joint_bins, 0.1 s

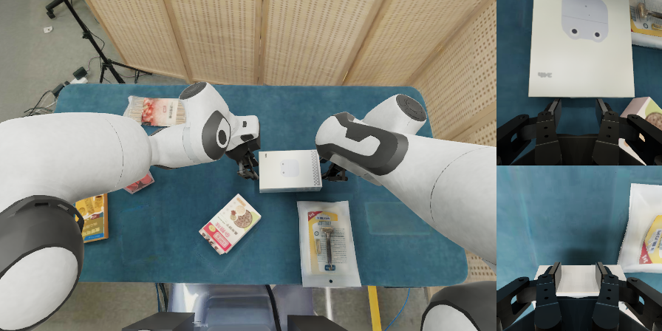R joints -8 16 4 -132 23 144 20, 519 -251 97, -1 25 -97, -100 -3 0, 42. L joints 8 34 -31 -115 -19 138 37, 517 -37 78, -23 -43 -87, -97 0 25, 43. Camera 223 -28 847, 37 1 -93, 2 -100 0

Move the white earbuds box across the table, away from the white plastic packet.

130 130 128 131 126 128 131 126 131 128 129 128 128 126 131 127
